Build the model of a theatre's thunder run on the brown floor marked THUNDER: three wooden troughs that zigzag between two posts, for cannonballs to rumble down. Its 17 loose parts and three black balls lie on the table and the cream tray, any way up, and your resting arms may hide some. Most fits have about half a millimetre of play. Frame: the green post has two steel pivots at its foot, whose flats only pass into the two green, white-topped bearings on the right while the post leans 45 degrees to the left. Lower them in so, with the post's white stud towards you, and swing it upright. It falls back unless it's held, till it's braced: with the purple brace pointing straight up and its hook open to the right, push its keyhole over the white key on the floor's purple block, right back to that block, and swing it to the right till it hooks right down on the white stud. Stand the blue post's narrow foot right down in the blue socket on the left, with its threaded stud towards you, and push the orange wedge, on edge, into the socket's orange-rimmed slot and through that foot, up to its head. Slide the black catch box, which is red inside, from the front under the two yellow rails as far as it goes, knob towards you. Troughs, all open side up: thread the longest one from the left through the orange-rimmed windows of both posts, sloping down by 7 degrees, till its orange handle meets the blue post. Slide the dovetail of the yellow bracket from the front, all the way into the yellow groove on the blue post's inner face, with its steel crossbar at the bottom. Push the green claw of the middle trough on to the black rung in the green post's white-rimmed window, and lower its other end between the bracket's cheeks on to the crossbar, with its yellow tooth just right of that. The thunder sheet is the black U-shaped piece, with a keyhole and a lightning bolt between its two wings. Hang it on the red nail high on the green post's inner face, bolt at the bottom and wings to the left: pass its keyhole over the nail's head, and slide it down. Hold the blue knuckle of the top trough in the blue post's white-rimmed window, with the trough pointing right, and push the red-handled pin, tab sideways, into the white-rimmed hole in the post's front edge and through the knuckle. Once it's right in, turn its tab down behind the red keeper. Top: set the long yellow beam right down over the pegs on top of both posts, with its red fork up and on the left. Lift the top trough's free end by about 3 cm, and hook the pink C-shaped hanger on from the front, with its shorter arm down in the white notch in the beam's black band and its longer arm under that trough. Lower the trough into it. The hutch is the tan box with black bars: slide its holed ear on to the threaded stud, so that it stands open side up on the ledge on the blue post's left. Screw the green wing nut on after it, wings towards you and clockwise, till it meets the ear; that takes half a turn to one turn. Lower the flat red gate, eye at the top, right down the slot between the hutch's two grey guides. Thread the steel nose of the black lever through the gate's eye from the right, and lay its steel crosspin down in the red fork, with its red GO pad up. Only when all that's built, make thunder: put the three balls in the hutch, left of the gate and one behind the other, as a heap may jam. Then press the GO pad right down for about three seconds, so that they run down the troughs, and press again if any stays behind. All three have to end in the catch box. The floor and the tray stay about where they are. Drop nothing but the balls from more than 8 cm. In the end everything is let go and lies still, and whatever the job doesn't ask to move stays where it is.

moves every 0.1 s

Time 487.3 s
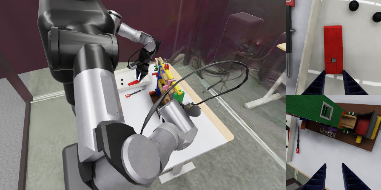C546 R527662370506576564549554431029e490576280 L491699478468593480445499584032e455599489

R497484530500493491500 L500480500
R497487524500495493500 L500485500
R496488523500495493500 L499485500497502499490
R496485528499494491500 L498482500496504498490
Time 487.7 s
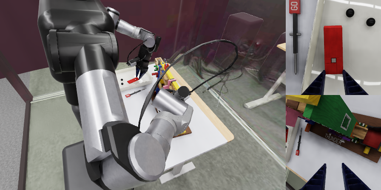C546 R526657380510576564560547435029e493578282 L490693478468592479447501585032e453596493

R496482532500493491500 L499481503497504498490
R496482532500493491500 L499482500494505497490
R496482533499493490500 L500481500492507495490
R495482532499493491500 L500482502493507495490
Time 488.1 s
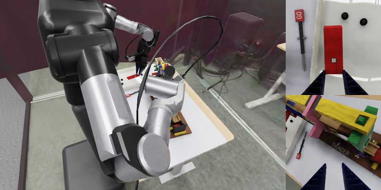C546 R526650392515576563571536440029e497586288 L490685479471592474454511588032e449593497

R496482532499493491500 L502483499492508495490
R497482533498493490500 L503483498492508494490
R496483532499493490500 L503484499493507495490
R496483532499493490500 L503485499492508494490
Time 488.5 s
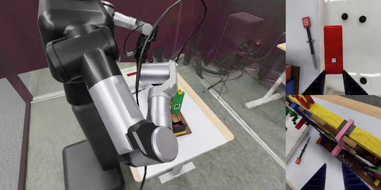C546 R525643404520575563581524446029e504594299 L491679478474591466467524591032e446590500

R496483532498493491500 L504484498492508493490
R496482531498493491500 L504485499493507494490
R497483531498493490500 L505484497493508494490
R496482532497493490500 L505483498492508493490
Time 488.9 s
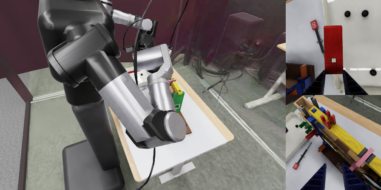C546 R524637417524575562588510453029e512599314 L493673477478589459480537591032e444588502

R496483530497494491500 L505484499493507493490
R498484531497494491500 L504485499493507493490
R498484532497493490500 L504484498493508493490
R498484530497494490500 L504485498493507493490
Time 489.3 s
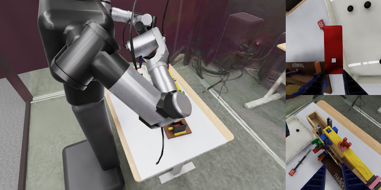C546 R523630429529574561592496461029e519599332 L495667475482586452495548588032e443587503

R497484529497494491500 L506483497493507491490
R497484531496493490500 L507481498492509490490
R499489521497496493500 L505486498494506493490
R500493513498498496500 L506485498494506492490
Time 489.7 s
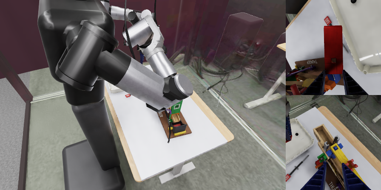C546 R523624439533573560593484468029e523595346 L498661474487583445511556582032e442586504

R500495511498498496500e510483513 L507480496492509489490
R499496508499498497500e511482507 L508478497491510487490
R501499502 L509478496491509487490
L509478496492509487490
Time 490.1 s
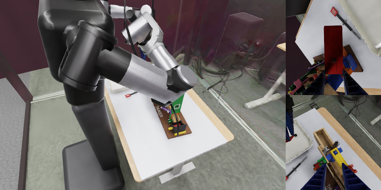C546 R523623441534573559593481470029e526591349 L501652472493577437533562571032e441585504

L509478495492509486490
Re506490498 L509478495492509485490e499493503
Re507488498 L510479494492508485490e500493503
L511479496494508485490
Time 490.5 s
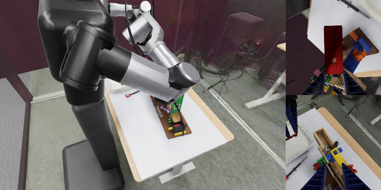C546 R523623441534573559593481470029e527588349 L505644469500570428555560558032e441584505

L511478494494508485490
L512476493493508484490
Re505491499 L512477492493507484490
Re506489499 L513477493493507484490
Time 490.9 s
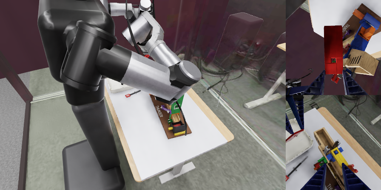C546 R523623441534573559593481470029e528587349 L509635466507562422574550546032e442584505

L512478492494507483490
L514477491494506483490e502498501
L513477491494506483490e503497501
L514479492496505483490
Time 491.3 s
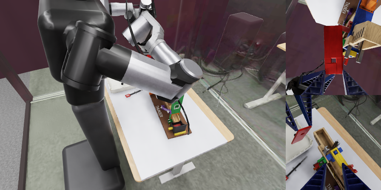C546 R523623441534573559593481470029e529585349 L514626463513553416588533535032e443585504

Re504492499 L515478491495505482490
Re505491499 L517477487495505482490
L517479487496504484490
L512485491497503489490
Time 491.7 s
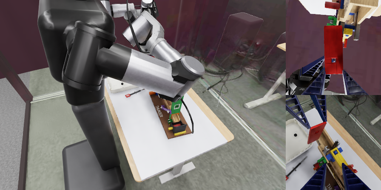C546 R523623441534573559593481470029e530583349 L520619458519544412595514528032e445586503

L511489492498502492490
L511490492498501493490
L511490492499501493490
Re503492499 L509492493499501494490e505496500
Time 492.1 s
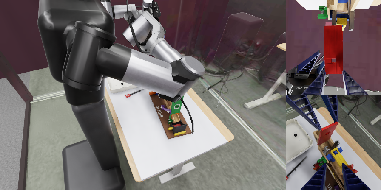C546 R523623441534573559593481470029e530583349 L524616455521540411596506526032e447587501

Re504491499 L507492494499502495490e505496501
L503496498
L504496498499500498490
L505497495499500497490
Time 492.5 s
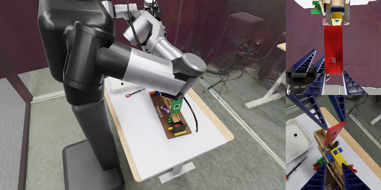C546 R523623441534573559593481470029e531581348 L526615454522539411597502525032e449586501

L505496495499501497490
L505496495
L504497497
L501499498
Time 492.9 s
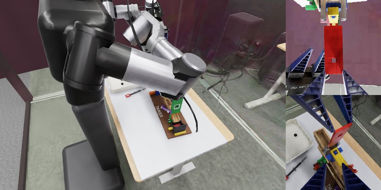C546 R523623441534573559593481470029e531580348 L528614452522538410597501524032e450587500

Re502495499
Re502495499
hold
hold
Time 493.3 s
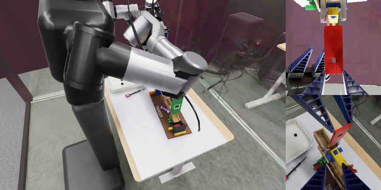C546 R523623441534573559593481470029e531579348 L528614452522538410597501524032e450587500

hold
L500501500
L501503501501500499490
L501504501
L500504501
L500503500
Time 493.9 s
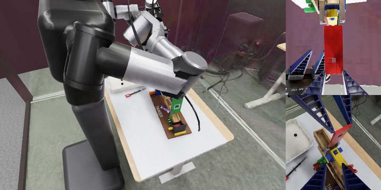C546 R523623441534573559593481470029e531579348 L528615452522538410597499524032e450587500

L500502500
hold
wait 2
L500502501
L500503501
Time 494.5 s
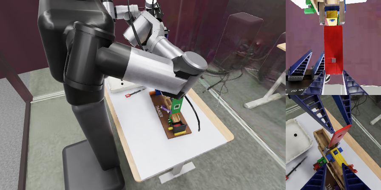C546 R523623441534573559593481470029e531579348 L528616452523538410597499524032e450587500

L499503500
L499503500
L499504500
L500504500
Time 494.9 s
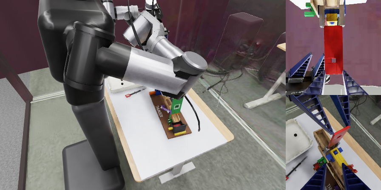C546 R523623441534573559593481470029e531579348 L528617453523538410597499524032e450588500

L499504500
L499504501
L500505501
L500507500
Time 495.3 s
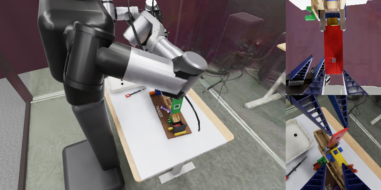C546 R523623441534573559593481470029e531579348 L528619453523538410597500524032e451588499

L500505500
L500505500
L500506500
L499506500
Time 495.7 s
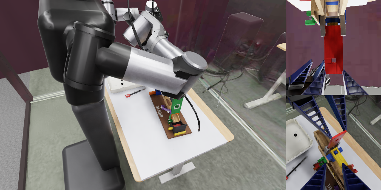C546 R523623441534573559593481470029e531579348 L528621453522538410597499524032e451589499

L499507501
L500507501
L500507500
L500506500
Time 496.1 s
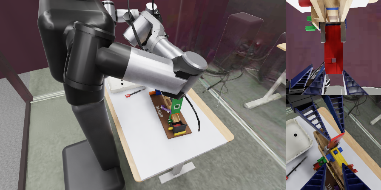C546 R523623441534573559593481470029e531579348 L528624453523538410597500524032e451590498

L500506500
L500506500
L500506500
L500506500
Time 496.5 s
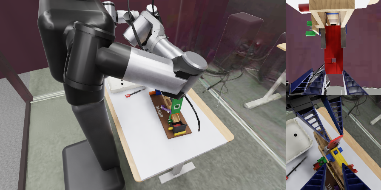C546 R523623441534573559593481470029e531579348 L528626453523538410597500524032e452591497

L500506501
L500506501
L500507500
L500507500
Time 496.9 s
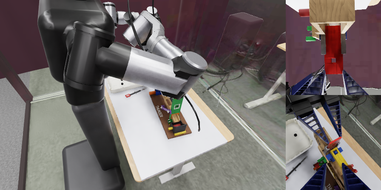C546 R523623441534573559593481470029e531579348 L528629453523538410597500524032e453592496

L500506500
L500506501
L500506501
L500506500
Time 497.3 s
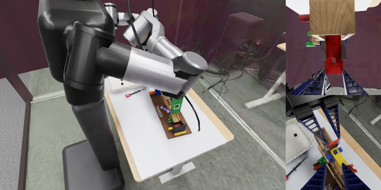C546 R523623441534573559593481470029e531579348 L528631453523538410597500524032e453592496

L500506500
L500503500e501496502
Le501496503
L500500500500500500490
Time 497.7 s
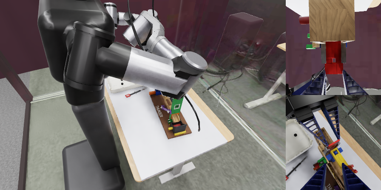C546 R523623441534573559593481470029e531579348 L528632452523538410597500524032e454592496

hold
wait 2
L500500500500500500514
L500500500500500500508
L500500500500500500506
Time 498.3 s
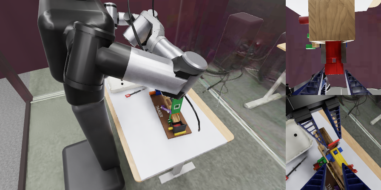C546 R523623441534573559593481470029e531579348 L528632452523538410597500524040e454592496

hold
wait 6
L499499504
L498498507
L497494512
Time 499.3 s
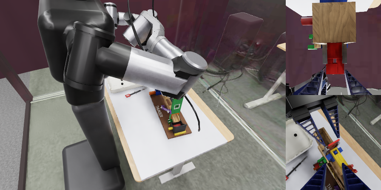C546 R523623441534573559593481470029e531579348 L527632454522538410597500524039e454591496

L497492515
L498492514
L497495510502500499500
L496497508503501498500
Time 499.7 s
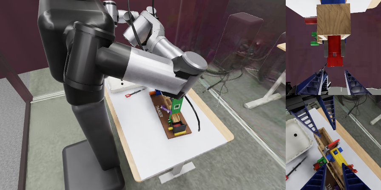C546 R523623441534573559593481470029e531579348 L526630458523539411597499524039e453589497

L494499507502501498500
L494500506502501499500
L494500506
L495499505502501499500
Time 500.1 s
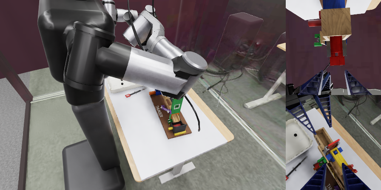C546 R523623441534573559593481470029e531579348 L524631461522541411597497523039e452589499

L495500504e496493506
L498499502e498494505
hold
hold
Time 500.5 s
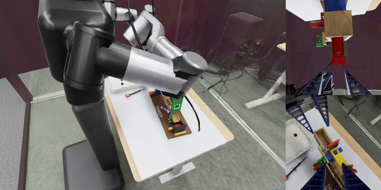C546 R523623441534573559593481470029e531579348 L523631462522541412597496523039e450587500

hold
L489505503507503496500
L477513506513506493500
L470518506515507492500
L471519502514508492500
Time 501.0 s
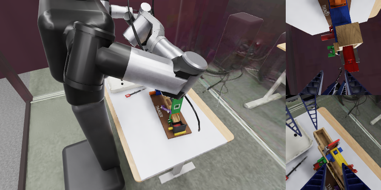C546 R523623441534573559593481470029e531579348 L514636464520554418598483513039e441585504

L472521500515508493500
L473522500515509493500
L473523498514510493500
L475524497514510494500
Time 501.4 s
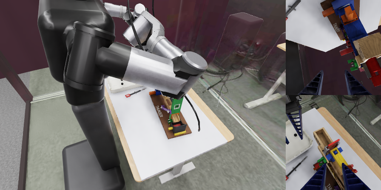C546 R523623441534573559593481470029e531579348 L504646464517569430596472496039e432583507

L475525495515510494500
L476526494515511494500
L476526493514512496500
L478526492513512496500
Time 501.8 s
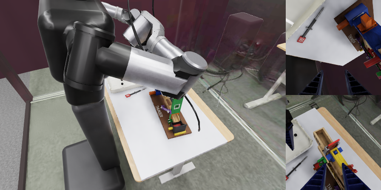C546 R523623441534573559593481470029e531579348 L496657463513582444591467474039e426581508

L479527491513512496500
L479528489513512497500
L480527487513512498500
L481527486513513498500
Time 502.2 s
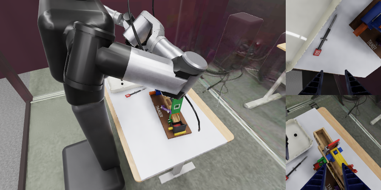C546 R523623441534573559593481470029e531579348 L488669460509591460583471453039e425582508

L483526484512514498500
L485525483512514499500
L485525482512514500500
L486525481512514500500
